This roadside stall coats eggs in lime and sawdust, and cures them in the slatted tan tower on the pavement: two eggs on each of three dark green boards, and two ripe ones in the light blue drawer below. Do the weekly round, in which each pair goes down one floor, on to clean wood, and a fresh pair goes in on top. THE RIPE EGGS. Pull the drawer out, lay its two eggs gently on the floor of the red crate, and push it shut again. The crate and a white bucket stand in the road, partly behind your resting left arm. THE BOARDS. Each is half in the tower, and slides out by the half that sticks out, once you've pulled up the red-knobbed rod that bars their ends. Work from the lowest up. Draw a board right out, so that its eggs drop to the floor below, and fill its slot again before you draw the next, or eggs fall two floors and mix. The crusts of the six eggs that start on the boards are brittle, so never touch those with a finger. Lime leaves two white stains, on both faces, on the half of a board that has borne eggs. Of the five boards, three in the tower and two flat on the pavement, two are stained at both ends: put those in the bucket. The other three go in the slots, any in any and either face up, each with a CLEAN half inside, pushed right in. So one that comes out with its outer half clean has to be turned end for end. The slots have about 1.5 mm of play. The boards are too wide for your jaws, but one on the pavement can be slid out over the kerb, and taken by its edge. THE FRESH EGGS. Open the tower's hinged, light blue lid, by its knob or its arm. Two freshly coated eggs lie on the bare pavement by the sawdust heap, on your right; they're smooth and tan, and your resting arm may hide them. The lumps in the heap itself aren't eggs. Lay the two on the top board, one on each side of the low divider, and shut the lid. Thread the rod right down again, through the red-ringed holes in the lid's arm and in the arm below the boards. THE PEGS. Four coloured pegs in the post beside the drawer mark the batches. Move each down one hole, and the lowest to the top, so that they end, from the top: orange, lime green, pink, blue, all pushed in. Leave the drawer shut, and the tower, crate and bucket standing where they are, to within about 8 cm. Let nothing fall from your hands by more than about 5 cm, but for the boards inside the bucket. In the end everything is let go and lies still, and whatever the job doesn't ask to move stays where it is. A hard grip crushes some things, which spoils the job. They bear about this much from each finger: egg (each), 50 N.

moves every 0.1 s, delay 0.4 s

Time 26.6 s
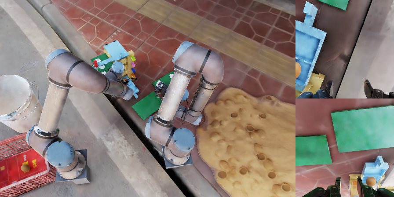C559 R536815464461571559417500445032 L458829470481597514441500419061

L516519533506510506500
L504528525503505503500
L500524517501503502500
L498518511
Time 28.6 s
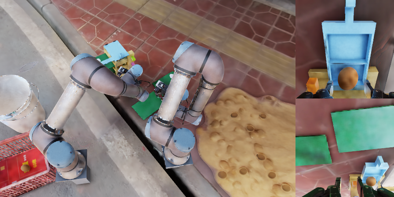C559 R536815464461571559417500445032 L478835495474589538417499445061

L497510504
L497510504
L498510504
L498510504
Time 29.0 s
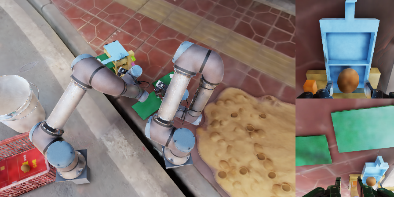C559 R536815464461571559417500445032 L477838497473588538417499445061

L498510504
L498510504
L498510504
L497510504
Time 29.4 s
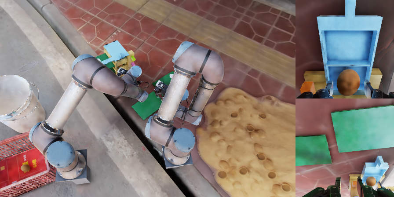C559 R536815464461571559417500445032 L476840498473588538417499445061

L498508503
L499506502
L500503501500500499460
L500501500500500499460
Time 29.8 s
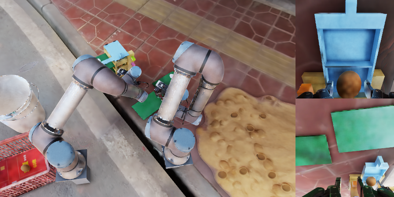C559 R536815464461571559417500445032 L476842499473588538417499445061

L500500500500500500460
hold
L500499499500500500460
L500499499500500500460
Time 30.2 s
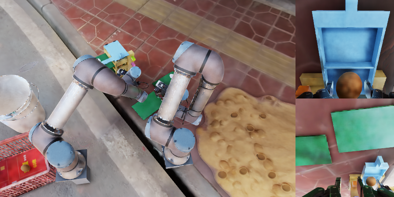C559 R536815464461571559417500445032 L475844499474589538417499445061

R492509509500498501500 L502486497500500500460
R484518517500496502500 L504472494
R466537526499493504500 L506454491
R451552533498491505500 L509440489
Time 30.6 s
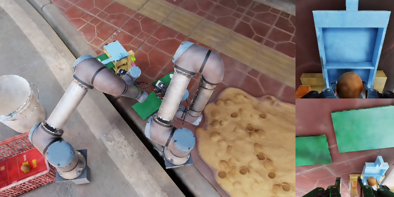C559 R536815464461571559417500445032 L475844499474589538417500445047

R444558523497492505500 L501441476500498500490
R442558511497495504500 L493446464499496499490
R448547486497501501500 L476450446499493498490
R455536466497506499500 L461453432499490497490
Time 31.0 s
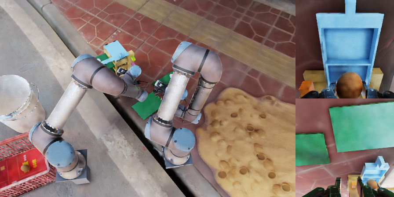C559 R533819468458570557418498442032 L476839498474589538417499445047

R458529456499508496468 L446454424499486495490
R459526453502508495468 L435455421499483494490
R461525462503506495468 L426456423501480492490
R464525471504503496490 L419458427502477491490
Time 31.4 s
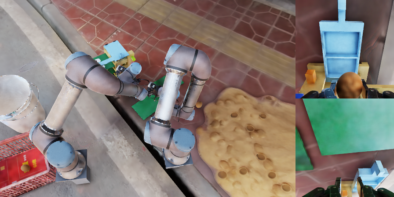C559 R520832471453570554421494439032 L474826490473589537418499442047

R473519481503501498479 L412460432503474490490
R483513489502500499495 L408462436504472489490
R490507494 L403464441506468488490
R495504498 L400465445507466487490
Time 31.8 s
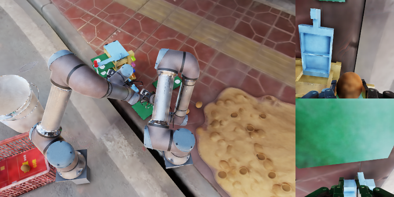C559 R510839461459572557417497444013 L460815472473590533427503432047

R498502499 L398467449509462486490
L396468453510459485490
L394468456511456484490
L393468459513454483490
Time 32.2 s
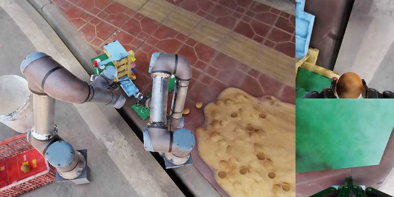C559 R505842458460571558417499444000 L438805457473592529445510417047

L392468461514451483490
L392468463515450483490
L392467464516448483490
L392467465517447483490
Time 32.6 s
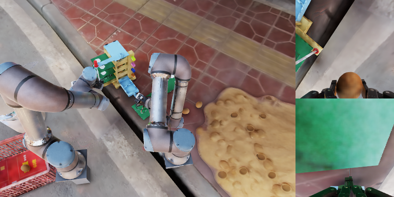C559 R504843457460571558417500444000 L413798446475593528477522405047

L392466464517447484490
L392466462518447485490
L392466460517447486490
L393467457517447487490
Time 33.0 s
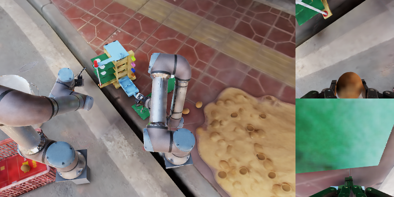C559 R504843457460571558417500444000 L387790437477593529520534408047

L394468453517447488490
L395468451516448489490
L397470445516448489490
L399472441515449489490
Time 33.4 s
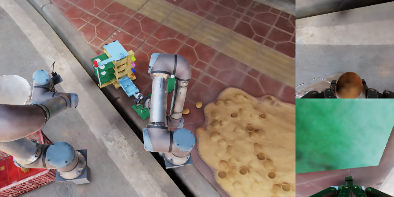C559 R504843457460571558417500444000 L360782428475592531562540432047

L402476435514449489490
L405480430513450489490
L409486424511450489490
L412491419510450488490
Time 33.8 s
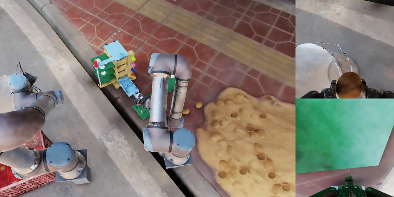C559 R504843457460571558417500444000 L335775417470590531587539470047

L418499414508450487490
L424505409507450486490
L432515405506450484490
L440523401504450483490
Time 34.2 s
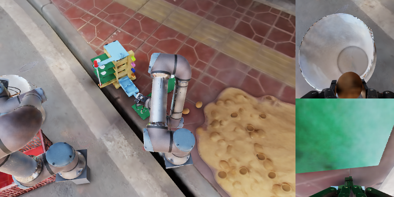C559 R504843457460571558417500444000 L312770401467590527594531513047

L452534399503450480490
L463544398501451477490
L479555401499452474490
L492564404497453471490
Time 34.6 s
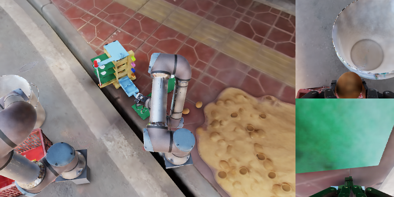C559 R504843457460571558417500444000 L293771380468593519583519552047

L510572411495455468490
L523577418494458466490
L536575430493463466490
L544571441492467467490
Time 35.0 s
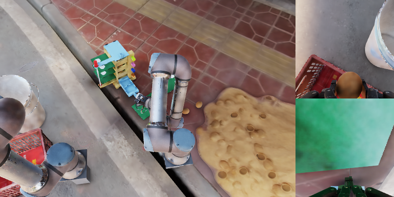C559 R504843457460571558417500444000 L283781356480598508557505582047

L538569458494476474490
L529569472495483481490
L518581484497490488490
L510593492498495494490
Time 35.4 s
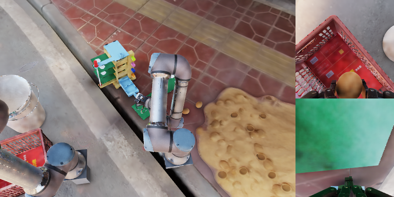C559 R504843457460571558417500444000 L287799336506600501526498597047

L505605497499498497490
L503612498
L503616499
L502618499
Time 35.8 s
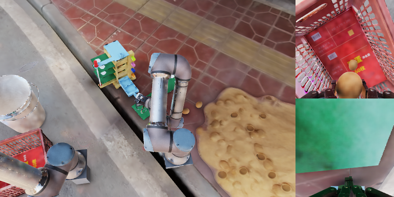C559 R504843457460571558417500444000 L294817328524597498509500600047

L500610500
L500603500
L500582500
L500565500
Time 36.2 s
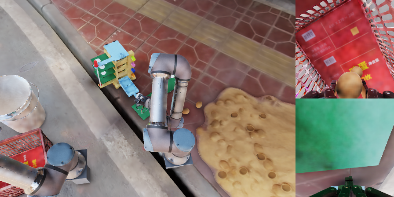C559 R504843457460571558417500444000 L295843327526597498508500600047

L500548500
L500536500
L500524500
L499515500
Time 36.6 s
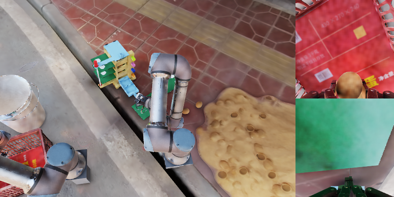C559 R504843457460571558417500444000 L295867327526597498508500600047

L499508500
L499504500
L499502500
hold
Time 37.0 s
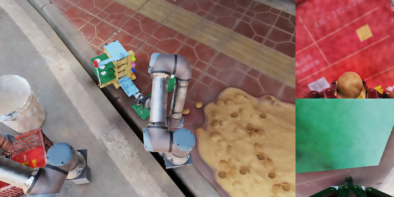C559 R504843457460571558417500444000 L296877327526597498508500600047

hold
hold
hold
R496501506 L500499500500500500514
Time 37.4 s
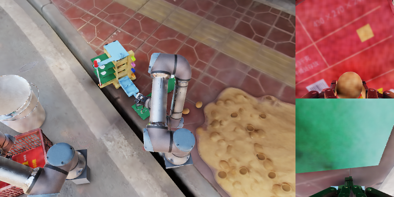C559 R504843457460571558417500444000 L296879327526597498508500600047

R492502511 L500499500500500500513
R485503522 L500486500500500500513
R479503531 L500472500500500500513
R471502543 L500445500500500500511
R465501552 L501423500
R460499559 L501405500
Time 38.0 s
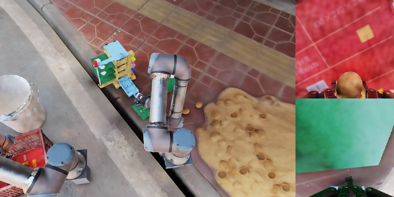C559 R503843458460571558417499444000 L295879327526597498508500600048

R457498563 L501395500
R457498563 L502389500
R458498562 L502386500
R463498555 L502388499
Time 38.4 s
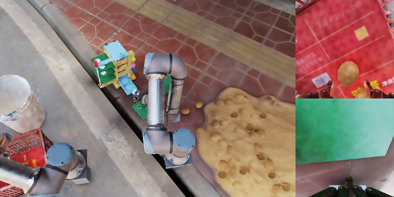C559 R497844467460571558417499444000 L295868327526597498508500600060

R468498548 L503391499
R475498537 L503409499
R481498529 L503427499
R487498519 L501451500
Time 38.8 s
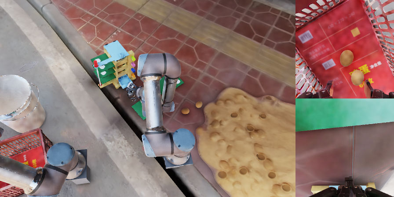C559 R487844482460571558417499444000 L295842327526597498508500600060

R492498512 L501470500
R496498507 L500483500
R498498503 L500491500
R499499502 L500495500
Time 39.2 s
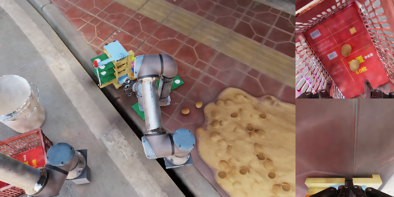C559 R481844492460571558417499444000 L295820327526597498508500600060

L500497500
hold
hold
hold
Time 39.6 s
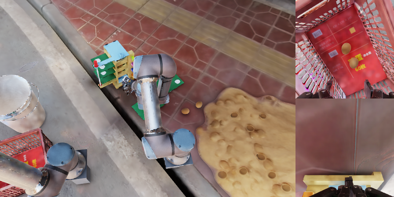C559 R480844494460571558417500444000 L295814327526597498508500600060

hold
hold
R506488492
R512478484
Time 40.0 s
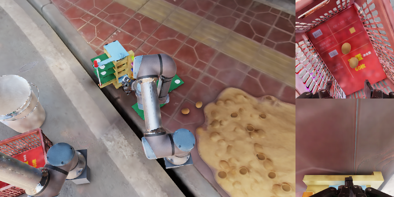C559 R479844494461571558417500444000 L295813327526597498508500600060

R518468475
R522462468
R507455471
R490451476501500500500
R469438480502500501500
R452427481503500501500
R443417480505500501500
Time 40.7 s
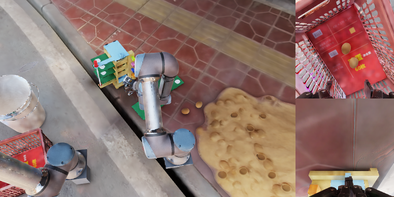C559 R483838489461571558417500444000 L295813327526597498508500600060

R437410479506500501500
R435406477506500502540
R435404476507500502540
R435402476507500504540
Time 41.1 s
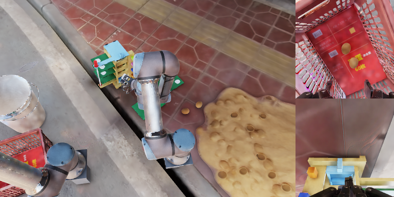C559 R477823485460570559417500444000 L295813327526597498508500600060

R434401477507500504540
R435404480507500506528
R435406483506500506513
R445422488505500506500
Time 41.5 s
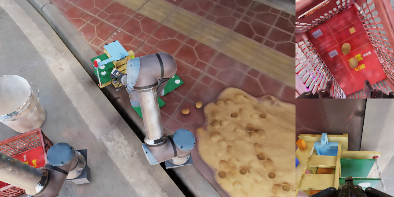C559 R462801480459566563417502444006 L295814327526597498508500600060

R455437492503500505500
R470458495502500504500
R482475497
R491487498
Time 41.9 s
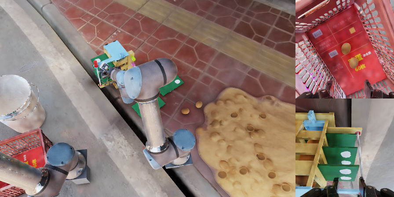C559 R446778476457561566417502444040 L295814327526597498508500600060

R496494499
R499498499
hold
hold
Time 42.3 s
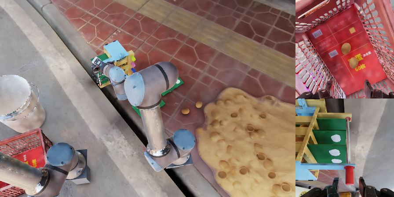C559 R437766474455558568417500444040 L295814327526597498508500600060

hold
hold
R498505505
R494509509
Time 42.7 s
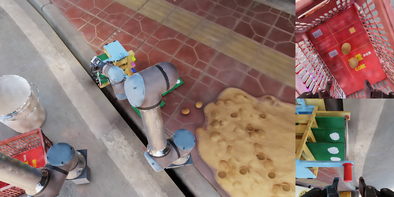C559 R436765474454557568417500444040 L295814327526597498508500600060

R488517518
R482523526
R479526529
R478527530
R481523526
R485520521
R490514515
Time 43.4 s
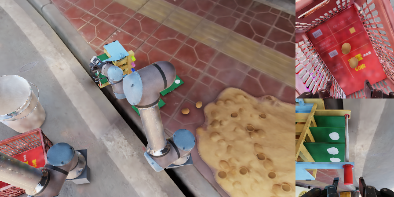C559 R434768477454557568417500444040 L295814327526597498508500600060

R493509509
R496505505
R498503503
R499502501500500500460
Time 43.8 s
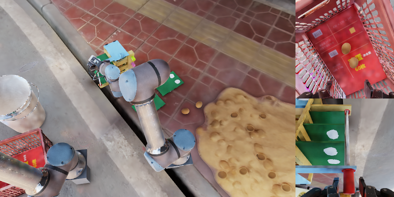C559 R429773484454557568417500444040 L295814327526597498508500600060

R499501501500500500460
R499501500500500500460
hold
R500500500500500500471
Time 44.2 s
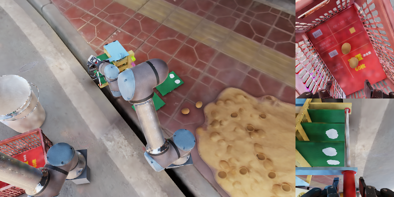C559 R428775485454557568417500444040 L295814327526597498508500600060

R500500500500500500478
R500500500500500500478
R500489500500500500478
R500478500
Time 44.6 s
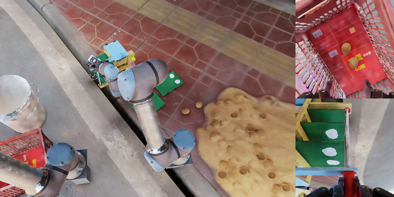C559 R428775486454557568417500444023 L295814327526597498508500600060

R500464500
R500451500
R500444500
R500440499
R500437499
R500436499
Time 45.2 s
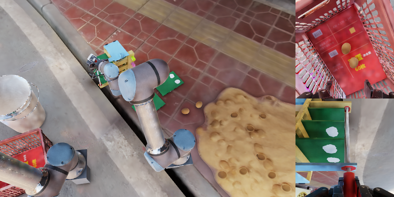C559 R428771486454558568417500444023 L295814327526597498508500600060

R500435500
R500434500
R501433500
R501433500
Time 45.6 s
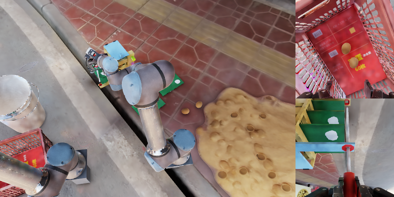C559 R428758486454558568417500444023 L295814327526597498508500600060

R501433499
R501433499
R501433499
R501433500
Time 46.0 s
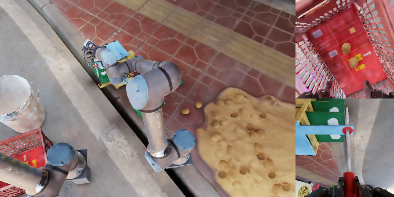C559 R428743486454558568417500444023 L295814327526597498508500600060

R501433500
R501433500
R501434499
R502435499
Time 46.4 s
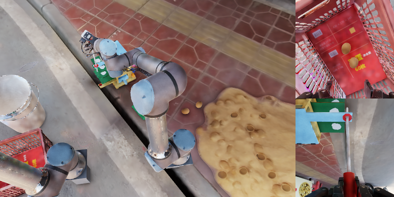C559 R428727486454558568417500444023 L295814327526597498508500600060

R513445497
R523455495
R544468491
R562478488
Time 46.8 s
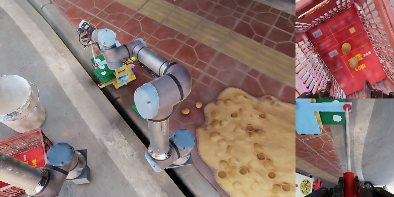C559 R428712486454558568417500444023 L295814327526597498508500600060

R564492491500500497490
R561502496500500495490
R561524510501498486490
R563544522502497479490
